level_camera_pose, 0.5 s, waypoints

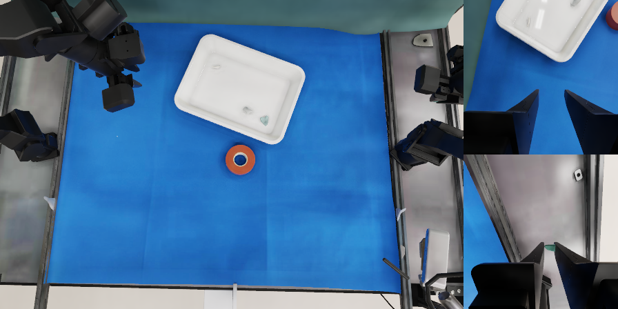R 533 715 286, -1 100 0, 97 1 -23, 10. L -197 647 305, 37 93 8, 19 1 -98, 34. Camera 791, 3 98 19, 100 -3 0
R633679322499600500597501477010 L451662326537593508519501402034

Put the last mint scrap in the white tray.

R616673329500600501599500490005 L451662326537593508519501402033
